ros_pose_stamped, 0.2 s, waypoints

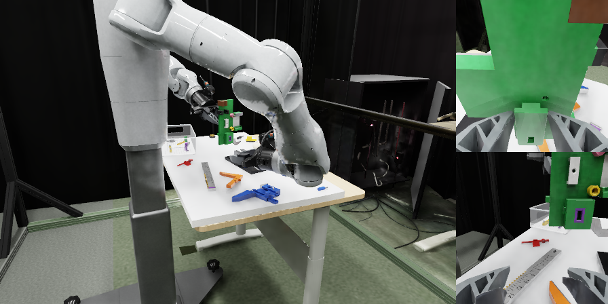R 272 -54 105, -42 90 -13, 90 43 0, 50. L 270 91 180, 36 -80 -49, -91 -42 3, 28. Camera -75 -883 422, 33 89 -32, 94 -35 0
right_pose: {position: {x: 0.2722, y: -0.0545, z: 0.1053}, orientation: {x: -0.403, y: -0.633, z: -0.353, w: 0.559}}
right_gripper: {position: 0.0504}
left_pose: {position: {x: 0.2705, y: 0.0911, z: 0.1801}, orientation: {x: 0.730, y: -0.459, z: 0.421, w: 0.282}}
left_gripper: {position: 0.0278}

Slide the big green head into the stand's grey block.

right_pose: {position: {x: 0.2717, y: -0.0547, z: 0.1048}, orientation: {x: -0.402, y: -0.633, z: -0.352, w: 0.559}}
right_gripper: {position: 0.0492}
left_pose: {position: {x: 0.2518, y: 0.0547, z: 0.1592}, orientation: {x: 0.683, y: -0.424, z: 0.496, w: 0.327}}
left_gripper: {position: 0.0000}
